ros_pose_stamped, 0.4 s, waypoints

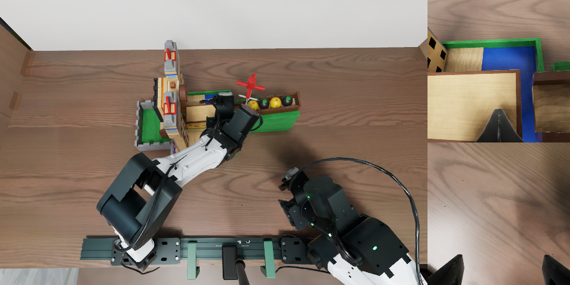R 143 -160 145, 43 26 -87, 55 -84 2, 57. L 409 31 113, 77 16 -62, 11 -99 -12, 0. Camera 60 37 806, 34 2 -94, 0 -100 -2
right_pose: {position: {x: 0.1428, y: -0.1597, z: 0.1451}, orientation: {x: -0.925, y: -0.278, z: -0.251, w: 0.065}}
right_gripper: {position: 0.0570}
left_pose: {position: {x: 0.4086, y: 0.0311, z: 0.1132}, orientation: {x: -0.900, y: -0.026, z: -0.428, w: 0.077}}
left_gripper: {position: 0.0000}

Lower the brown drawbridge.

right_pose: {position: {x: 0.1424, y: -0.1594, z: 0.1455}, orientation: {x: -0.925, y: -0.279, z: -0.251, w: 0.066}}
right_gripper: {position: 0.0571}
left_pose: {position: {x: 0.4011, y: 0.0292, z: 0.1158}, orientation: {x: -0.907, y: -0.017, z: -0.413, w: 0.078}}
